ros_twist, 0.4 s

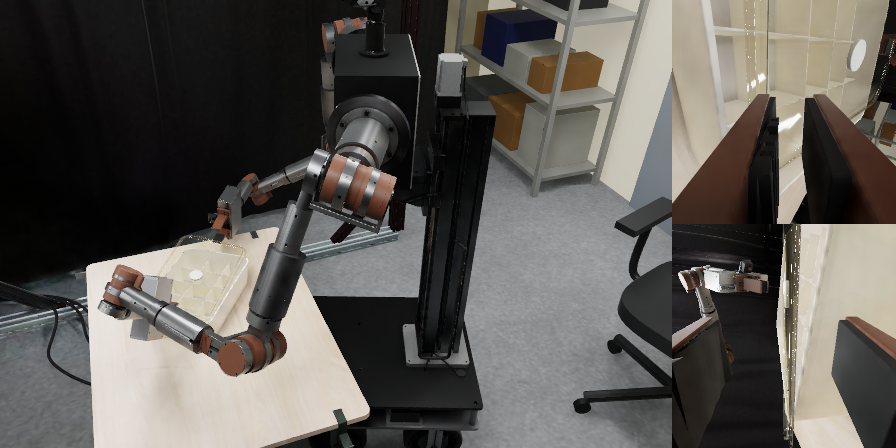R 514 -108 103, 21 98 -8, 9 -10 -99, 43. L 566 238 122, -14 -75 -65, -14 -63 76, 9. Base. Camera 134 1371 1153, 2 -83 -56, -100 -2 0

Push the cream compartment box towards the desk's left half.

right_twist: {linear: {x: 0.004, y: 0.024, z: -0.005}, angular: {x: 0.00, y: 0.00, z: 0.00}}
right_gripper: {position: 0.043}
left_twist: {linear: {x: 0.009, y: 0.003, z: -0.001}, angular: {x: 0.19, y: -0.04, z: -0.04}}
left_gripper: {position: 0.009}
cmd_vel: {linear: {x: 0.000, y: 0.000}, angular: {z: 0.000}}
